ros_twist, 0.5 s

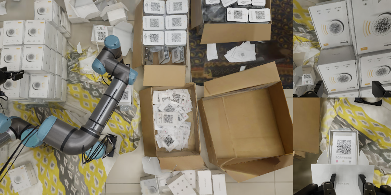R 492 -260 253, -30 -6 -95, -19 98 0, 44. L 375 263 441, 49 1 -87, 1 100 2, 88. Camera 250 -476 1529, 10 2 -100, 18 -98 0

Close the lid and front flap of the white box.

right_twist: {linear: {x: -0.053, y: -0.011, z: -0.003}, angular: {x: 0.01, y: -0.09, z: 0.00}}
right_gripper: {position: 0.053}
left_twist: {linear: {x: 0.000, y: 0.000, z: 0.000}, angular: {x: 0.00, y: 0.00, z: 0.00}}
left_gripper: {position: 0.088}
